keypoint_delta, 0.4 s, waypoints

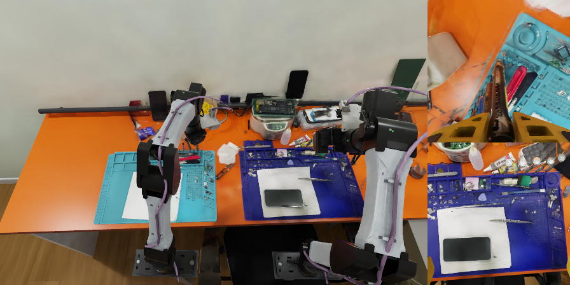R 336 619 385, 3 88 48, 100 -2 -2, 94. L -89 807 531, 0 99 10, 49 9 -87, 16. Camera 937, -2 84 54, 100 2 0

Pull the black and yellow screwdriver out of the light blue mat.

R495504506501501496490508488 L499483497491499515507502487
